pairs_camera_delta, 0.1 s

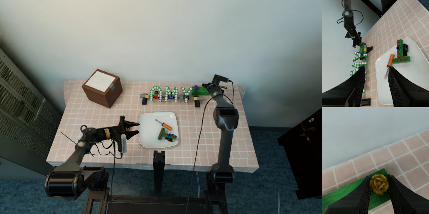R 354 -133 1235, 26 -15 96, 91 36 -19, 26. L -120 106 895, 87 -13 48, -3 95 30, 34. Camera 1019, 2 -54 -84

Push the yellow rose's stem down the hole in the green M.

R: position x=+0 y=-6 z=-10 rotation rx=+0.2 ry=+0.2 rz=-0.1 grip=-2 | L: position x=+0 y=+0 z=+0 rotation rx=-0.1 ry=+0.0 rz=-0.1 grip=+1
